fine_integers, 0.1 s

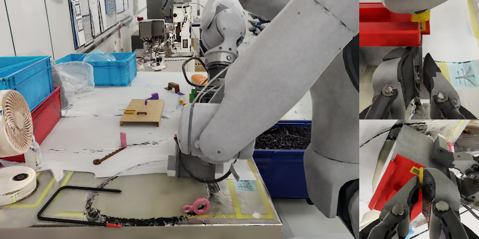R 350 146 112, 9 55 -83, -36 80 49, 3. L 356 194 80, -12 -81 -57, -99 15 0, 3. Camera 447 791 400, -2 -93 -38, -100 2 0
34989,14586,11162,-4834,28005,8121,298,35590,19372,7974,15003,-17363,7812,313

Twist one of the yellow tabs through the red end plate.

34890,14690,11238,-4823,27961,8216,1798,35549,19282,8034,14997,-17331,7823,0
